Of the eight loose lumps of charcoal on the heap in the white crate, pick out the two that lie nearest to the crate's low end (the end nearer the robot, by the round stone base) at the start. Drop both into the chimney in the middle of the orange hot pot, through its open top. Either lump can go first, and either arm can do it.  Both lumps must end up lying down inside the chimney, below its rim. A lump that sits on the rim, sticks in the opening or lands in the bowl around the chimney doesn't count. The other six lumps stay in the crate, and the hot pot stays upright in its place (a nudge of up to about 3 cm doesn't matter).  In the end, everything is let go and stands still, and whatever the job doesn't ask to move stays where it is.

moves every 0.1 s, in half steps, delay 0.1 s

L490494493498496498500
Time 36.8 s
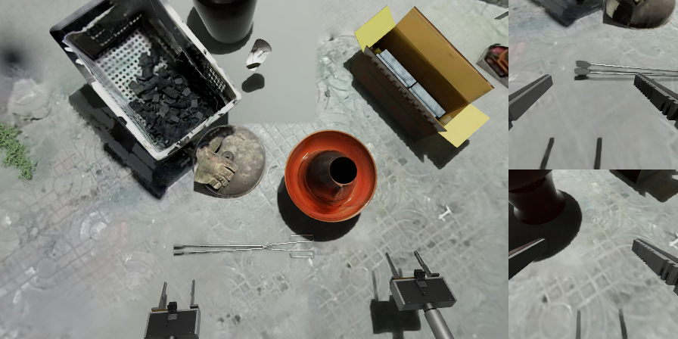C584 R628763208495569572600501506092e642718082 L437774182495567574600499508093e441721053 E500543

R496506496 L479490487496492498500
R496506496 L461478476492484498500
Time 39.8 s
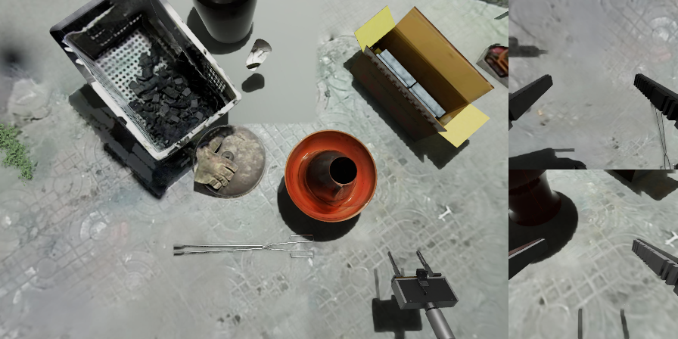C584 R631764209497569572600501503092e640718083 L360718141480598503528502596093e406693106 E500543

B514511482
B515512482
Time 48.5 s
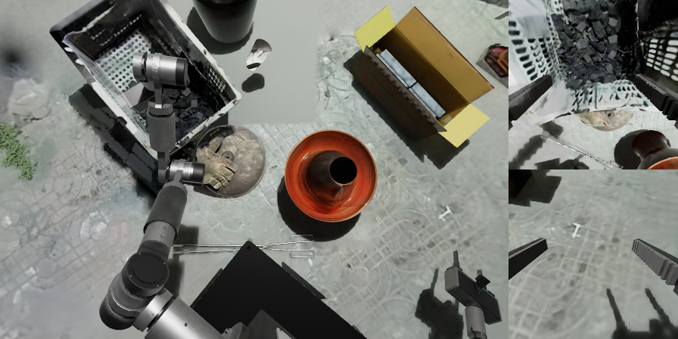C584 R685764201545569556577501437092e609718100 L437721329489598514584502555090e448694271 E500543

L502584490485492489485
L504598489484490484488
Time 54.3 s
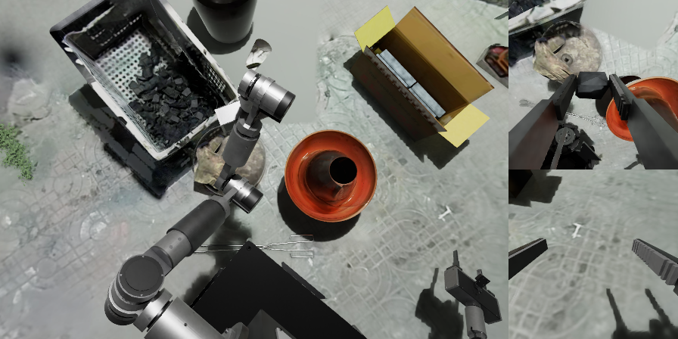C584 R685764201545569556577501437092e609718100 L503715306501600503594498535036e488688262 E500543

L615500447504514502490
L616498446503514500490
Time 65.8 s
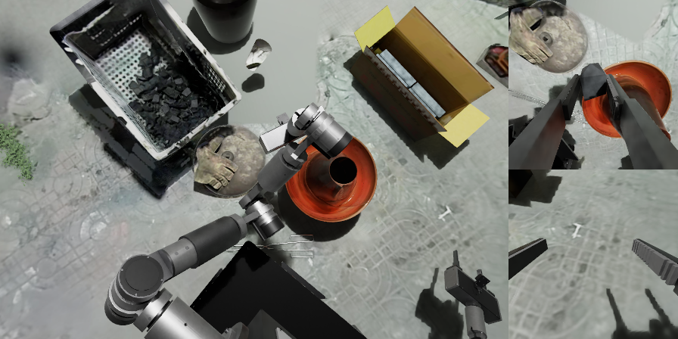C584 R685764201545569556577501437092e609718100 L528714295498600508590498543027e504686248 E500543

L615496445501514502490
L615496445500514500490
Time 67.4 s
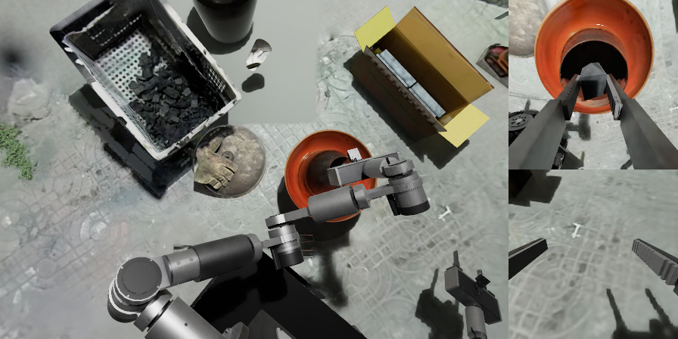C584 R685764201545569556577501436092e609718100 L569722275497599510597500526027e517675237 E500543

L501500502500500500524
L500500500500500500519
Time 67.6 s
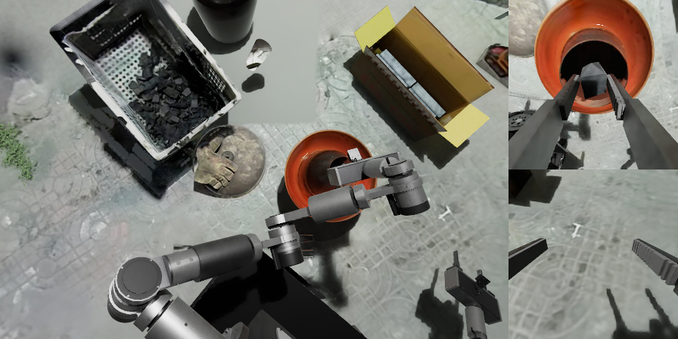C584 R685764201545569556577501436092e609718100 L569722275497599510597500526037e517675237 E500543

L500500500500500500506
hold
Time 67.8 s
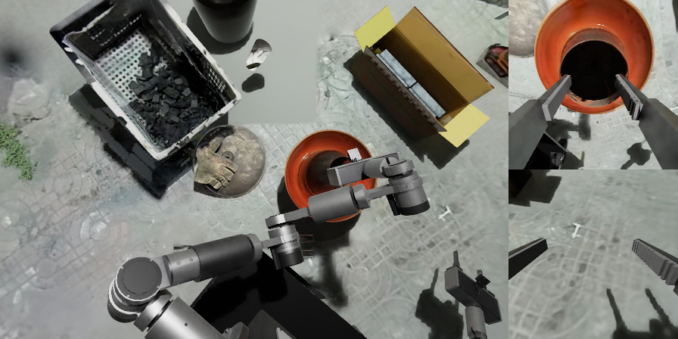C584 R685764201545569556577501436092e609718100 L569722275497599510597500526050e517675237 E500543

hold
hold
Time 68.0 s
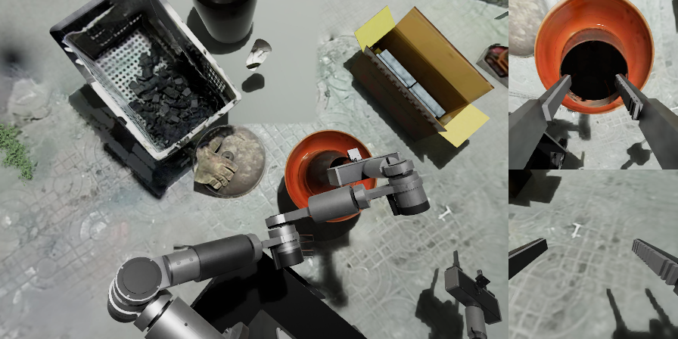C584 R685764201545569556577501436092e609718100 L569722275497599510597500526050e517675237 E500543

L496492498
L492484496
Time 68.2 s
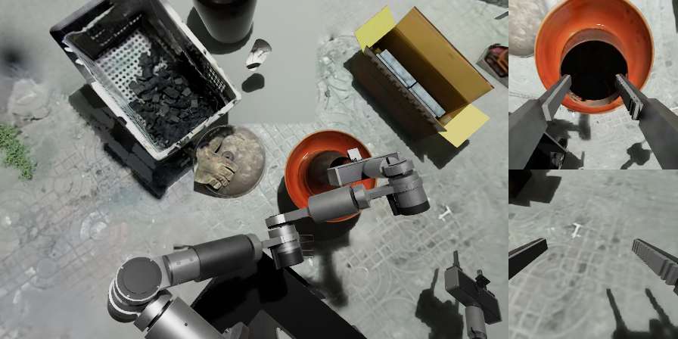C584 R685764201545569556577501436092e609718100 L569722275497599510597500526050e517675237 E500543

L485468491
L480454488
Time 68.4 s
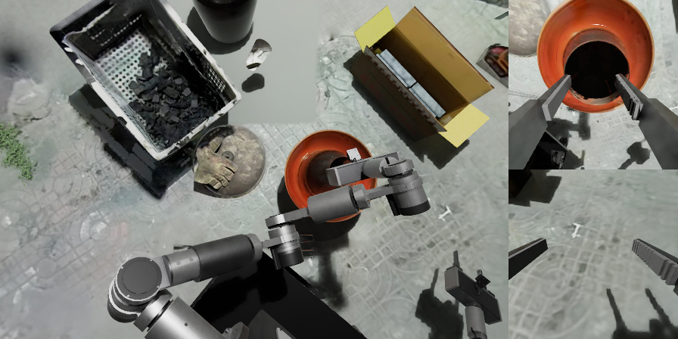C584 R685764201545569556577501436092e609718100 L568720274497599510597500526050e517675237 E500543

L480450488e497496513
L478450489e497494515
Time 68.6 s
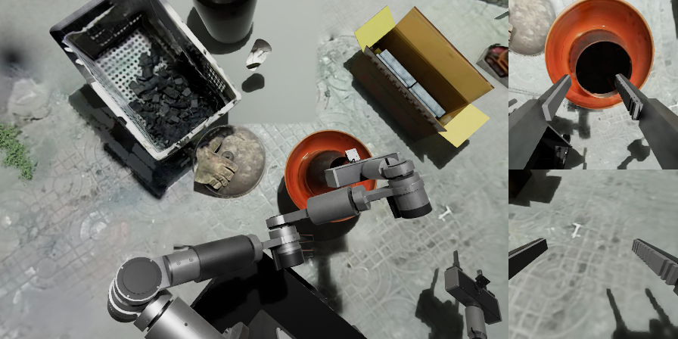C584 R685764201545569556577501436092e609718100 L566714273497600510597500526050e518674237 E500543

L484466493
L491478495
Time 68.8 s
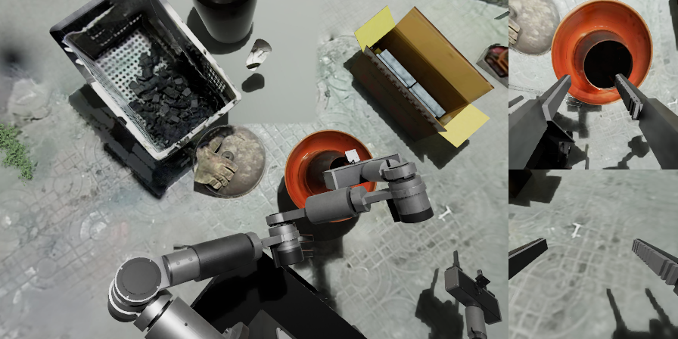C584 R685764201545569556577501436092e609718100 L564709272497599510597500526050e518673238 E500543

L496488498
hold
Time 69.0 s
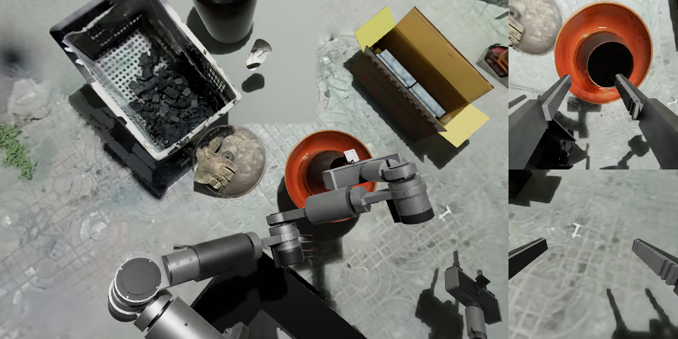C584 R685764201545569556577501436092e609718100 L563708272497599510597500526050e518673238 E500543

hold
hold
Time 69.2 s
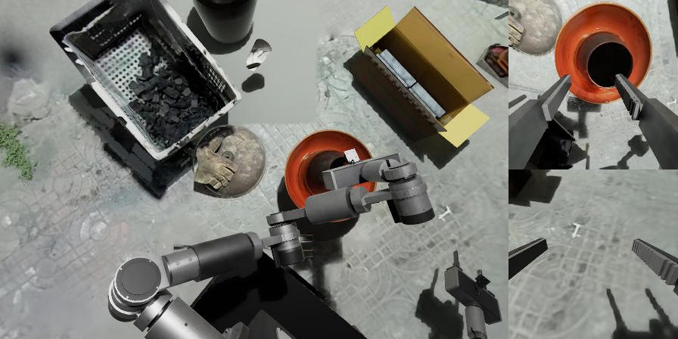C584 R685764201545569556577501436092e609718100 L563707272497599510597500526050e518673238 E500543

hold
hold
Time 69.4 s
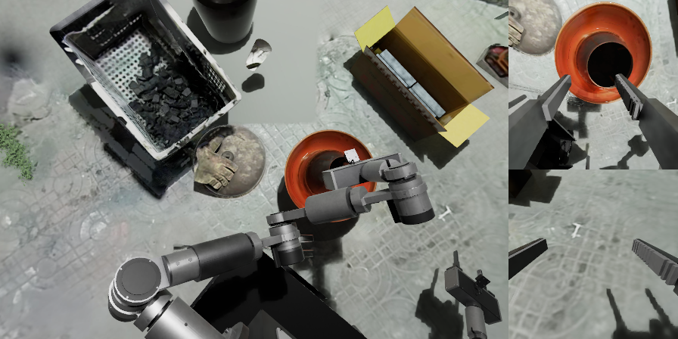C584 R685764201545569556577501436092e609718100 L563707272497599510597500526050e518673238 E500543

hold
hold
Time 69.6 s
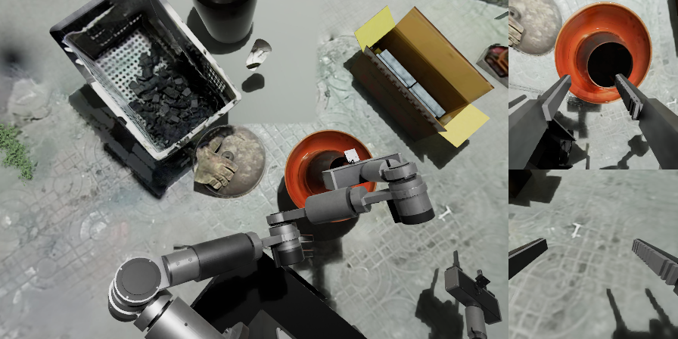C584 R685764201545569556577501436092e609718100 L563707272497599510597500526050e518673238 E500543

hold
hold
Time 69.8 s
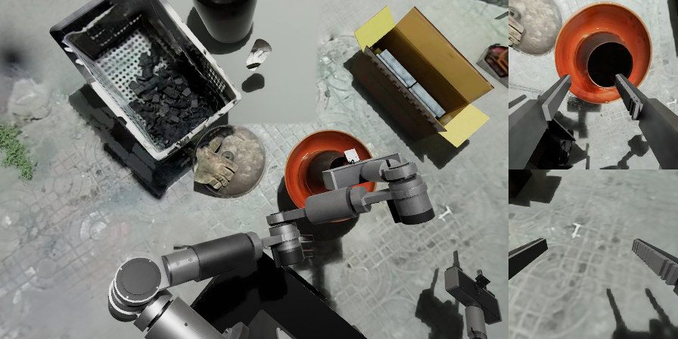C584 R685764201545569556577501436092e609718100 L563707272497599510597500526050e518673238 E500543

hold
hold
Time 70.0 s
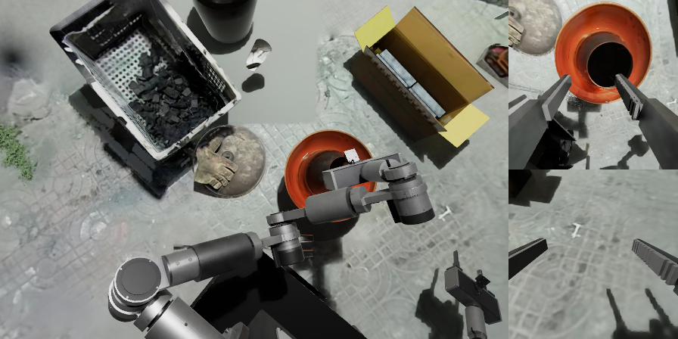C584 R685764201545569556577501436092e609718100 L563707272497599510597500526050e518673238 E500543

hold
hold
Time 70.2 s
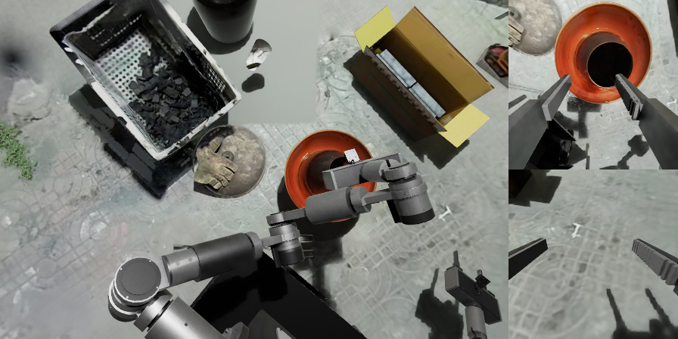C584 R685764201545569556577501436092e609718100 L563707272497599510597500526050e518673238 E500543

done
